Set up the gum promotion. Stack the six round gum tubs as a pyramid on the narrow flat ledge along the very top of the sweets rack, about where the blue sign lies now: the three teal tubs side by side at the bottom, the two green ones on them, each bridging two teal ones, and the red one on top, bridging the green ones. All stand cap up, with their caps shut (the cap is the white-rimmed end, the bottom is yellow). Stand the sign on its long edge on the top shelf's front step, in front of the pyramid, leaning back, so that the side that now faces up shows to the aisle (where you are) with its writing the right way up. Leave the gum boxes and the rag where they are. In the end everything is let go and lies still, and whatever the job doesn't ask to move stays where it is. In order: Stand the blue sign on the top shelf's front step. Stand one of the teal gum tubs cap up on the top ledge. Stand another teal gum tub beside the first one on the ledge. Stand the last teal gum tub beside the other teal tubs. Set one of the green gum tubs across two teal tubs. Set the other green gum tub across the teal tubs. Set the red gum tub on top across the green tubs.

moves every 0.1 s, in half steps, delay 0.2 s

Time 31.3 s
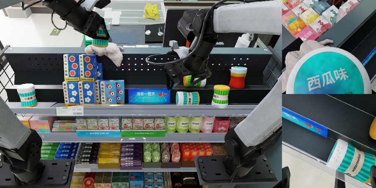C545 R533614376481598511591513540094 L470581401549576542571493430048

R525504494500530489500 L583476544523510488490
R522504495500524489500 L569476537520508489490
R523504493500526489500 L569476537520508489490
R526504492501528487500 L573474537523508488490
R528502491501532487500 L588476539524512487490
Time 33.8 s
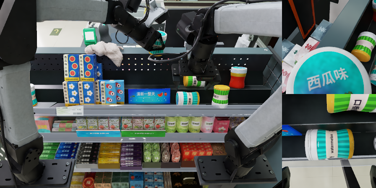C545 R541614373501599513600499498094 L516592407568564536550497413048

L515464520512500492490
L512468517510500492490
L508480510507500494490
L505494504
hold
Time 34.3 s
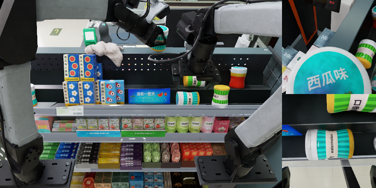C545 R541614373501599513600499498094 L518588409570560539550499413048

hold
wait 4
R500524504 L520506509
R501550507499498502500 L541510521
R500568511 L550518525500500500490
R497570516 L544524520
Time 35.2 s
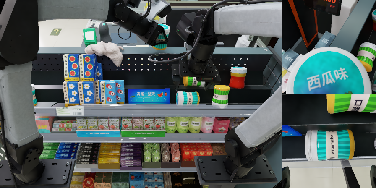C545 R541615373501599513600499498094 L520587411570559540550499413047

R495554522 L527520514
R496544523 L512510512
R496536523 L505502509
R499536517 L501500507
R501534513 L502502505
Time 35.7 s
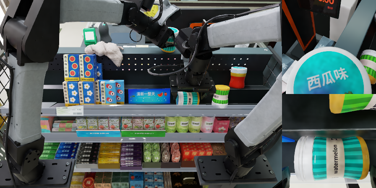C545 R541625373501599513600499500094 L527592413570560538549499413047

R501530512 L500506504
R502526510 L500508504
R503520508 L499514502
R504514506 L499520502
R505510504 L497522501
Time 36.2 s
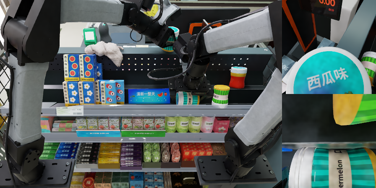C545 R540631375500599514600500500094 L528592414571559540549499413047

R505510502 L496524498
R506510501 L495526498
R506510501 L495528498
R504508500 L494528495
R503506499 L495524496
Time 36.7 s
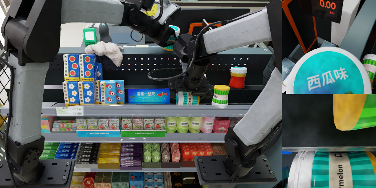C545 R541631376500599514600500499094 L528591415571557541549500413047

R500502500 L496514498
L496508498
L496508498
L496508498
L497508497
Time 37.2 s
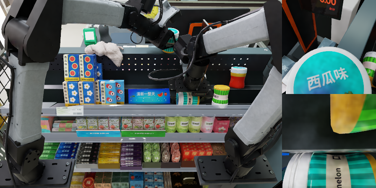C545 R541632376500599513600500499094 L528593415571558540550500413047

L497508497
L497508497
L497508497
L497508497
L497508497
L497506497
L497508497
L497508497
L497506497
L497506497
L497506497
L497506497
L497506497
L497506497
L497506497
R500500500500500500493 L497506497499500502518
R500500500500500500493 L497506497499500502518
R500500500500500500486 L498502499500500500513
R500500500500500500486 L508476510508500493500
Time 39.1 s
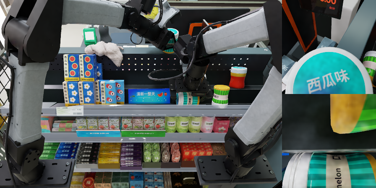C545 R541632376500599513600500499090 L527596414570560539550499413058

R500500500500500500486 L513464515511500490500
R500500500500500500486 L513464515511500490500
R500500500500500500486 L512466512510502492500
R500500500500500500486 L510470511508502493500
R500500500500500500486 L507476508507502494500
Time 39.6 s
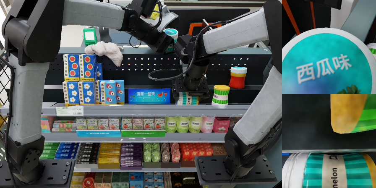C545 R541632376500599513600500499073 L527598413569562539550498414064

R500500500500500500493 L506482505504502495500
R502500501500500500493 L502494501
R502480505500500500493 L483480490
R500462509 L468466479
R494440513 L452454470
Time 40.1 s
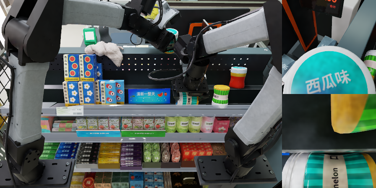C545 R541632376500599513600500499072 L528595414570558541550500413064

R487422514502498505490 L439444460
R473414497501498513490 L425454457497506503500
R461410476497496521490 L416472458493510506500
R454410462495496526490 L415490455490514508500
R444414464492494532490 L414500448485518509500
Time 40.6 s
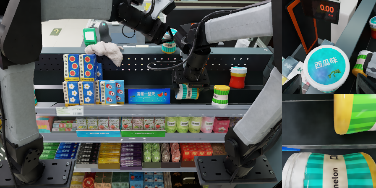C545 R539623377498599512600502499072 L521583410573555541549500413064

R436418471491494535490 L413500439484522506500
R440430477492494533490 L424500440485522504500
R432428485490494537490 L426496436486522502506
R423422490490494542490 L426492430487524499506
R430428495492494538490 L436498434486522498500
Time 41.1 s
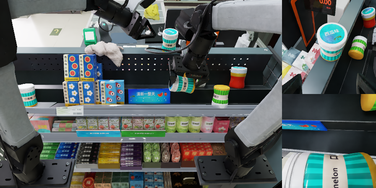C545 R532611373482598506598518501072 L506578405575557534542498410065

R427434496489492539490 L433494430486522496500
R426438493486492540490 L434490427486522492500
R435444493488492536490 L442496430485520493500
R429436497489492539490 L441490427487520490500
R424428499489492543490 L440486423489520486500
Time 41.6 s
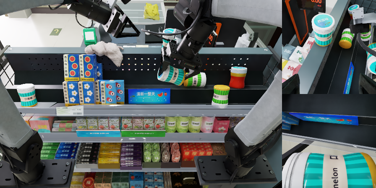C545 R521601373462593500593538501072 L493573398580555525534494406070

R430434499490492537490 L449492429489516486500
R426430499490492542490 L446486425490516484500
R419426499488490545490 L447482423491518481500
R430434499491492540490 L455490434490516484500
R424430503489490543490 L455486429489514480500
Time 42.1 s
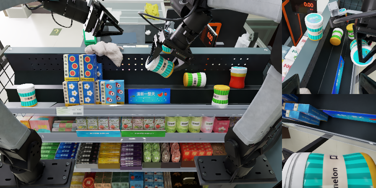C545 R511593375445583493584555500072 L482568390585548520527492404070

R419424505489490548490 L456482423491514476500
R428430505492492542490 L461486430489512480500
R427428507491490544490 L479492444491510485500
R430428506492490542490 L497502457489510491500
R428426509494490543490 L501508468488508492500
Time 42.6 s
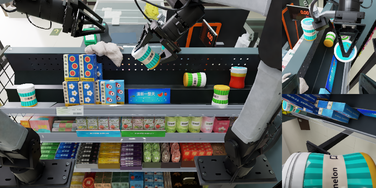C545 R500586377430570486571570496071 L472563383590539518523491403070

R442438502497492536490 L502510470487506494500
R449440501498492534490 L501510474489504495500
R453440501499492532490 L501510474488504497500
R454442504499492530490 L499508478490504498500
R457446503501492527490 L499502487495502498500
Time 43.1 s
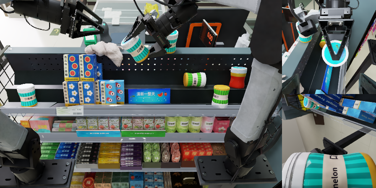C545 R492580379421558481560580493071 L473563380592537515520489403070

R461448500502492525490 L500500491
R465448500502492525490
R465450500502492525490
R465450500503492523490
R468454499504492521490 L498502504
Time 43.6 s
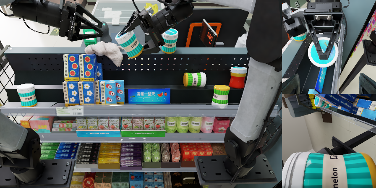C545 R488577381416551480553584491071 L473563378592536512518485403070

R473456497504492520490 L498502504
R480460495503492517490 L498502504
R483462494504492515490
R483464494505494513490
R484464493505494513490
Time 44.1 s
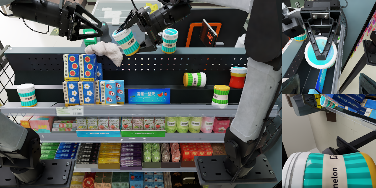C545 R486576381414547479550586490071 L473563378592536512519486403070

R485468493506494511490
R491476496505496509490
R496484498504498506490
R501494498
R501496498
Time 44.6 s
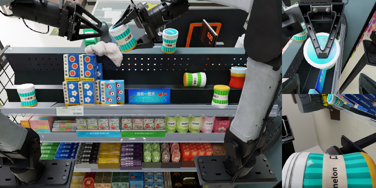C545 R484572381413543477545589493071 L472563378592536512519486403070

hold
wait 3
L506508505499500497500
L513514510
L518516513500500496500
L523514512502500495500
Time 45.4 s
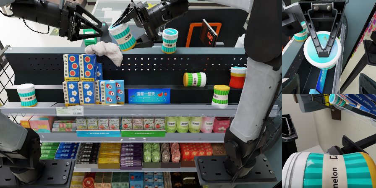C545 R484571381412542477544589494071 L473564378592536513519485403070

R502504501 L527510512503500493500
R500506500 L530508511503500493500
R500506500 L536502512504500495500
R500506500 L542500510506500496500
R500506500 L545500512507498499500
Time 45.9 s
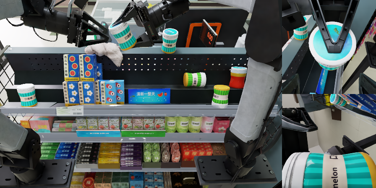C545 R484571381412542478544590494071 L476569381593534513519483403070

R500504500 L542504514506496501500
L535500516506494501500
L528500517506494501500
L524502515505494502500
L522504514505494502500
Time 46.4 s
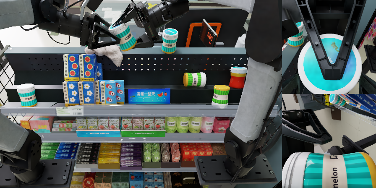C545 R484571380412542477544589494071 L484570381594531511517483403070

L523506512503494503500
L521508512503494503500
L521506512503496503500
L517506512503496503500
L513504510503496503500
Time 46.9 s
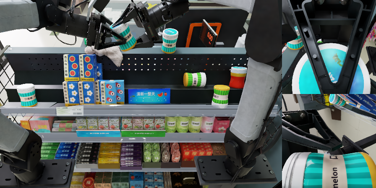C545 R484571381412542477544589494071 L487571382594531512518484403070

L507502510504496502500
L506498507504496502500
L506500507504496502500
L504500506
L505500504
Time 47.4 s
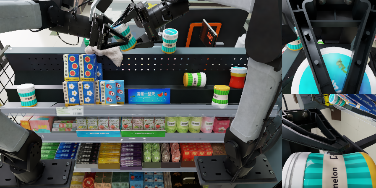C545 R484572381412542478545589494071 L489572383594531512518484403070

hold
hold
hold
hold
hold
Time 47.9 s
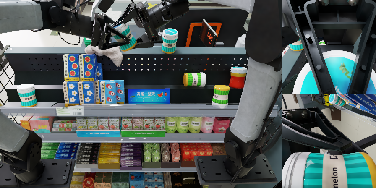C545 R484572381412542478545589494071 L489572384594532514520485403070

hold
L501498494
L501498487
L500496489500500500493
L500492491503500499493
L500488496504500500486
L499490497503500499486
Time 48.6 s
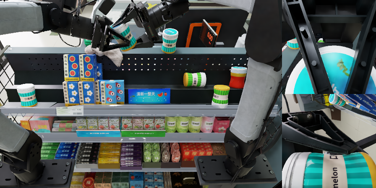C545 R484572381412542478545589494071 L490573383593533513520484403065

L499490497503500499486
L496490498503500499486
L496490498503500499486
L498492499503500499486
L499492497503500499493
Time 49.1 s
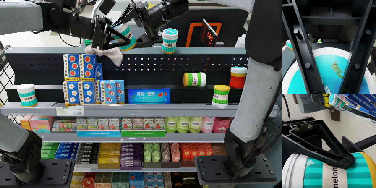C545 R484572381412543478545589494071 L490573382593533513519484403049

L499492497503500499493
L500492500503500499493
L500494500
L502494501
L502494501
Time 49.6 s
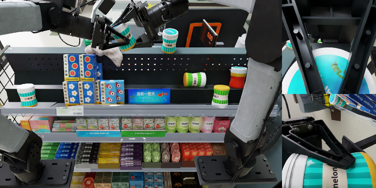C545 R483571381412542478544589494071 L490572382593533514520484403049

L502494501
L500494500
L500494500
L502494501
L502494501
L502494501
L500494500
L500494500
L502496501
L502496501
L502496501
L499496502
L500496500
L502496501
L503496499
L502496501
L500496500
L499496502
L500496500
L502496501
R500502500498500499520 L502496501
R501502503498500499520
R501502503501500498515
R497502507 L499504497
R496502509 L497514497494498504490
R496502509 L496514498494498504490
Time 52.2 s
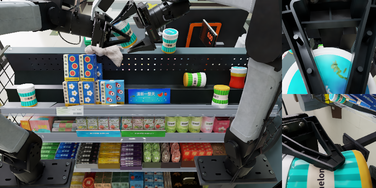C545 R484571379412542476544589492090 L490570382594531514519488403049

R498502510 L496514498494498504490
R496502509 L497512497494498504490
R496500509 L499512497494498504490
R515492511 L498510499495498502490
R532482512 L497508501
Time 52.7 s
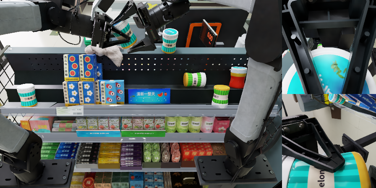C545 R484572380412542477545589493090 L490571382594531514519487403049

R548478511 L497508501
R558478508 L499508502
R570496496500504491500 L499508502
R578510487503506484500 L499506502
R586528479510510474500 L500506500
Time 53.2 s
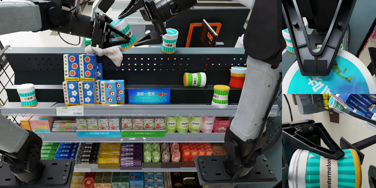C545 R490568384412544480546589497090 L490571382594532514519486403049

R599540479516516465500 L497504503
R588542480511516466500 L495502506
R579540481514512469500 L496500505
R578544482515510467500
R579546481512510468500
